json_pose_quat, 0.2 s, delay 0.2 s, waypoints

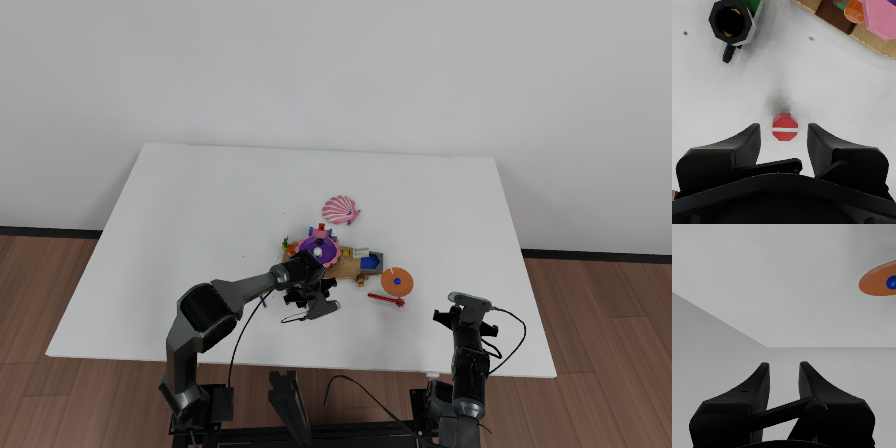R 207 -362 175, 77 -26 -58, 29 96 -5, 23. L 261 23 72, 5 -1 -100, 39 -92 3, 39. Camera -156 -22 1053, 57 -2 -82, 1 -100 3
{"right": {"position": [0.207, -0.362, 0.175], "rotation": [0.450, 0.116, 0.881, -0.090], "gripper": 0.023}, "left": {"position": [0.261, 0.023, 0.072], "rotation": [0.012, 0.980, 0.198, 0.023], "gripper": 0.039}}

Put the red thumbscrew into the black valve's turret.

{"right": {"position": [0.207, -0.363, 0.175], "rotation": [0.452, 0.119, 0.880, -0.085]}, "left": {"position": [0.256, 0.017, 0.049], "rotation": [-0.002, 0.986, 0.169, 0.002], "gripper": 0.038}}
